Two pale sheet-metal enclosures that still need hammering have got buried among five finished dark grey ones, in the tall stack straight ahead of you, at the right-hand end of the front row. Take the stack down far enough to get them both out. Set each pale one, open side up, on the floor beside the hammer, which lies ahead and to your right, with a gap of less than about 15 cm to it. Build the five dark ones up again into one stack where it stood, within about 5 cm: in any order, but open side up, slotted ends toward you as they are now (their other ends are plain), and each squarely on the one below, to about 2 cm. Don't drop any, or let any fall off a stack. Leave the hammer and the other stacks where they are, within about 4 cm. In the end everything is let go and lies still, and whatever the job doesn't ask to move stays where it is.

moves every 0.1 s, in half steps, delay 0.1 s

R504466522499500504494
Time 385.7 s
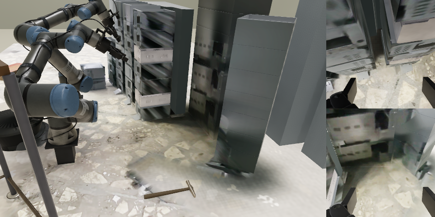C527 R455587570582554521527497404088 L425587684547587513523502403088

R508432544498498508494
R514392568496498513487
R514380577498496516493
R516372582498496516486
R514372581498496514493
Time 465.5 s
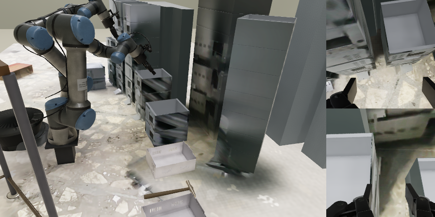C527 R488626634560577524535502406048 L425587684547587513523502403088

R519522352
R520540358
R516562363
R514566365499500498500
R509570365
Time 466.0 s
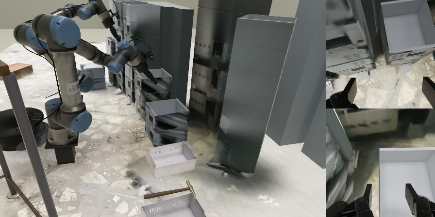C527 R492634605560577523535501406048 L425587684547587513523502403088

R510568363
R510568363
R510566363
R506562375
R505554387
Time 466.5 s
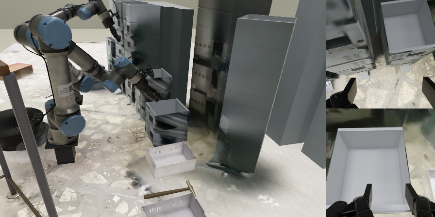C527 R495649573560576523535500406048 L425587684547587513523502403088

R502532436
R501514473
hold
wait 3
R530524511
R560548521
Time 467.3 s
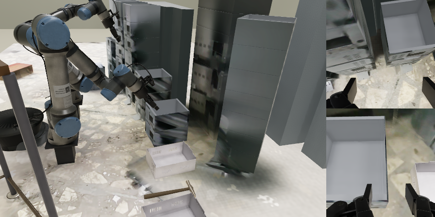C527 R496655563560576523535500406048 L425587684547587513523502403088

R589568532
R594572535
R585564530500500500488
R572554525500500500488
R551538517500500500483
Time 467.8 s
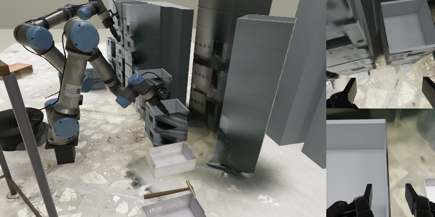C527 R516670570560577523535500406037 L425587684547587513523502403088

R542530514500500500494
R521516508500500500464
R512508503500500500469
R502500501500500500470
R502500501500500500487
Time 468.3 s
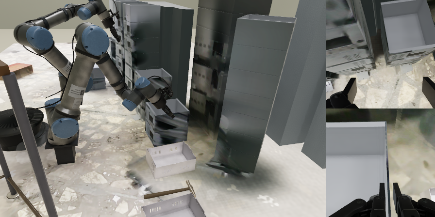C527 R521674572560577523535500406009 L425587684547587513523502403088

hold
hold
R500488500504500501500
R500474500508500502496
R499450502508500502496
R501434502506500502496
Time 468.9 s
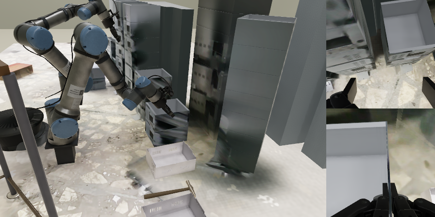C527 R521671571559577525535503407005 L425587684547587513523502403088

R501450502
R502476501
R502496501
R501496502
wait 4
R497460512
R494420521
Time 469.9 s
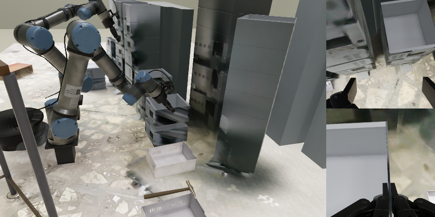C527 R521664572558577526535505407005 L425587684547587513523502403088

R487378538
R485368544
R480360557
R479364560
R473372571
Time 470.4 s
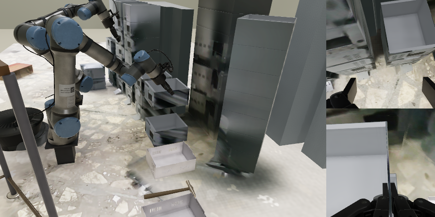C527 R518637582559577526535505407005 L425587684547587513523502403088

R474376576
R470384589
R468390597
R462406610
R461416616
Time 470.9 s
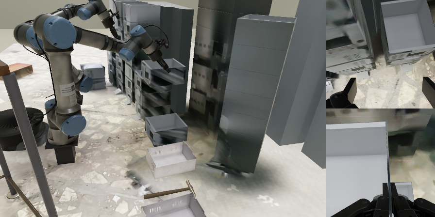C527 R512609602559577526535505407005 L425587684547587513523502403088

R456438627
R454454632
R452488638
R454504641
R458538627
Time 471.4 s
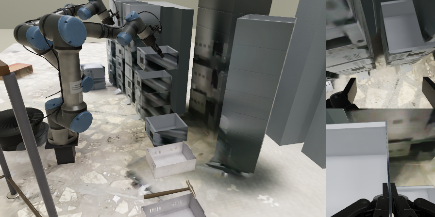C527 R500598635559577526535505407005 L425587684547587513523502403088

R461554614
R475570572
R485570546
R496564513
R498558506
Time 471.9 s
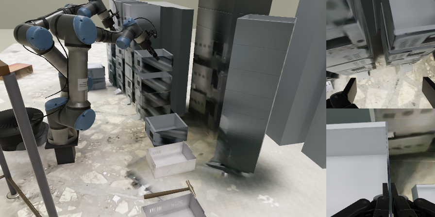C527 R494611652559577526535505407005 L425587684547587513523502403088

R502544499496500499496
R502536499492500498496
R501522498492500498496
R499512498
R499508498
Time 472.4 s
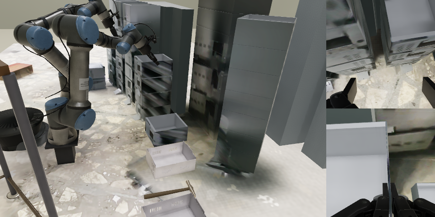C527 R495616652560576524535502407005 L425587684547587513523502403088

R501506498
R501506498
R501506498
R500506500
R500504500
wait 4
R500500500500498500540
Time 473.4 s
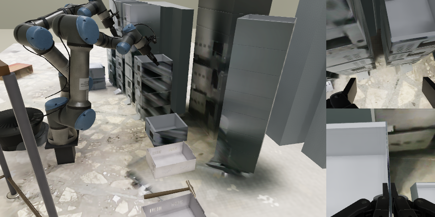C527 R495617651560577524535501406005 L425587684547587513523502403088

R500498500500498500540
R483462493500500500540
R465428486500502500530
R459412476501500498517
R467426470
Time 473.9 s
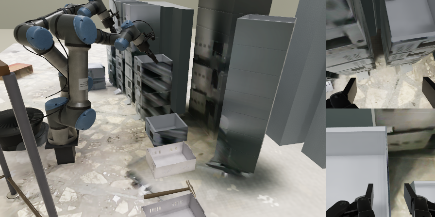C527 R491610650559577523536501407046 L425587684547587513523502403088

R483454437
R491472408
R506510375
R514532363
R519572366
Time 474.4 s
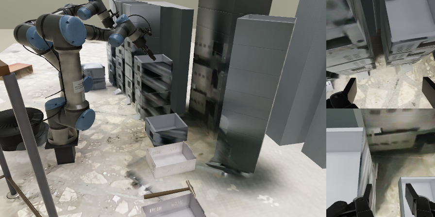C527 R489605628560577523536501407048 L425587684547587513523502403088

R519590381
R516614394
R514620400
R510624407500502500500
R509626409
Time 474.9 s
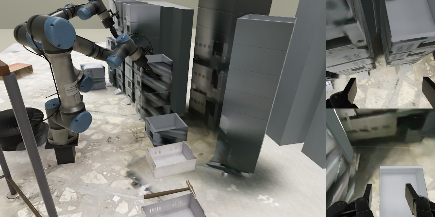C527 R492630603560576524536501407048 L425587684547587513523502403088

R507628409
R507628409
R508628407
R506626406
R506626404
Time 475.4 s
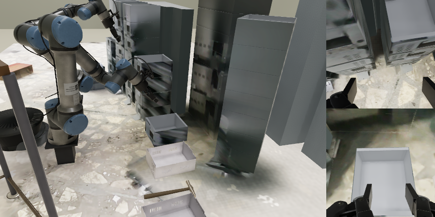C527 R494659581560577523535501406048 L425587684547587513523502403088

R505624404
R505612410
R505600418
R503558453
R501524482
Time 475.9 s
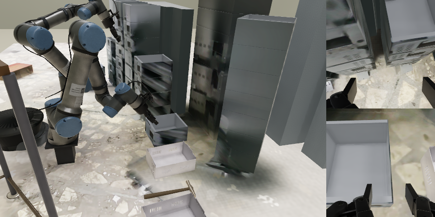C527 R495682563560577523535501406048 L425587684547587513523502403088

hold
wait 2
R530522511498500499500
R562546522
R591568532
R596574534
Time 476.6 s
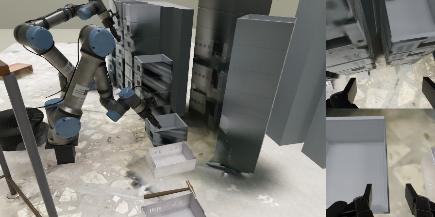C527 R504690566560577522535500406048 L425587684547587513523502403088

R585566530500498500488
R572556525500498500488
R551540517500498500483
R542534514500500500494
R521520506500500500464
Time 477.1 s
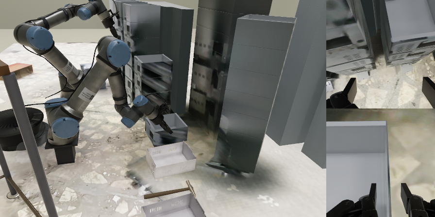C527 R519701571560577523536500407034 L425587684547587513523502403088

R510512503500500500469
R502504501500500500470
R502502501500500500487
hold
hold
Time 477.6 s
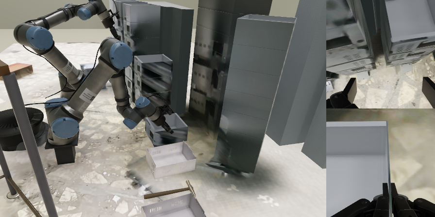C527 R521703572560577523536500407005 L425587684547587513523502403088

R500488500503500503500
R500476500507500504496
R500452500508500502496
R501436502506500500496
R502452501
R502478501
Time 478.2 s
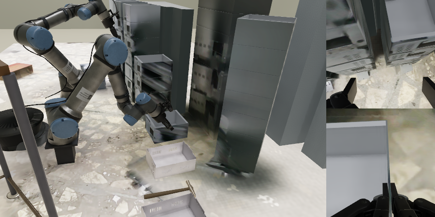C527 R521695572559577526536504407005 L425587684547587513523502403088

hold
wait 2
R499458502
R499416502
R499368504
R498356506
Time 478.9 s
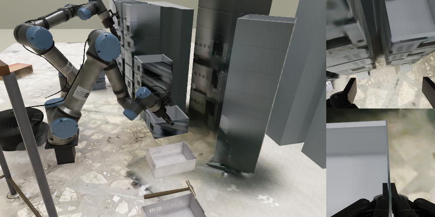C527 R521685572559577526536505407005 L425587684547587513523502403088

R497344510
R499344512
R498344516
R496344520
R493344525
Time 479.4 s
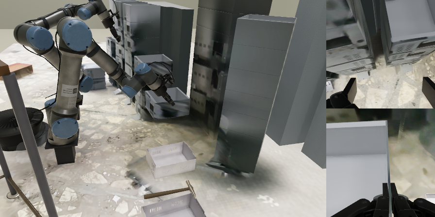C527 R520647575558577526536504407005 L425587684547587513523502403088

R492346527
R489348532
R489348538
R485350546
R483354551
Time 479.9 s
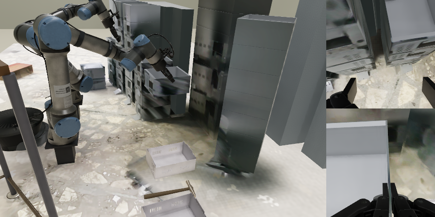C527 R518616581558577526536504407005 L425587684547587513523502403088

R479358560
R476362568
R473370580
R470378589
R464394604
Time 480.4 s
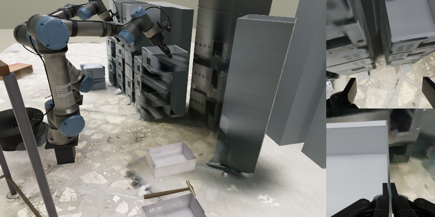C527 R512583599559577526536504407005 L425587684547587513523502403088

R461408614
R458434627
R456450633
R452484638
R452504640
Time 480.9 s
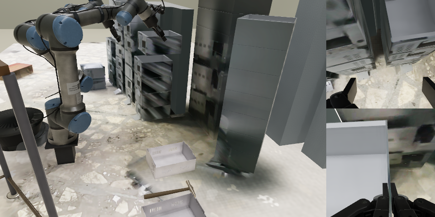C527 R503568628559577526536505407005 L425587684547587513523502403088

R457540629
R461556616
R474570576
R484570548
R496560515
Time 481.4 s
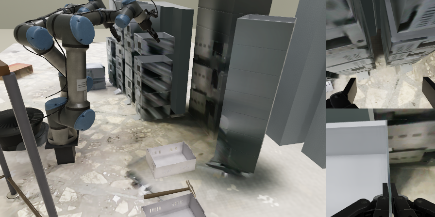C527 R495581651559577526536504407005 L425587684547587513523502403088

R498550508
R501536498496500499496
R501530498494500498496
R500516500494500498496
R500508500
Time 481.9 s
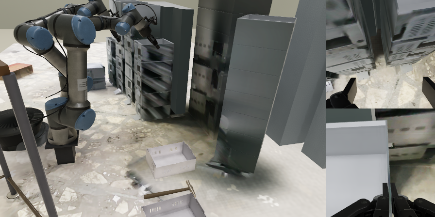C527 R495589651559577525536502407005 L425587684547587513523502403088

hold
hold
hold
R500498500500500500540
R500498500500500500540
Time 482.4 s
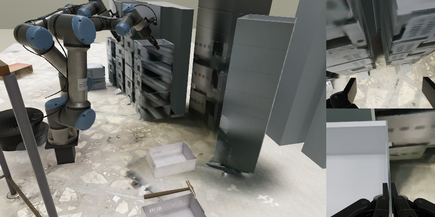C527 R495589651559577524536502407005 L425587684547587513523502403088

R485466496500500500540
R468436489498500499530
R454412479500500500517
R451414474
R439426451
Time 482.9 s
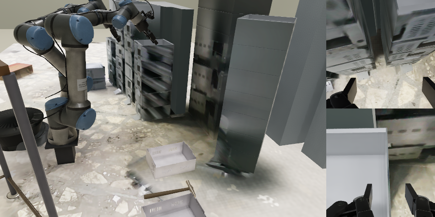C527 R488576648559577524536501407048 L425587684547587513523502403088

R425436433499500498500
R413456411
R411468404
R421484407
R432490416
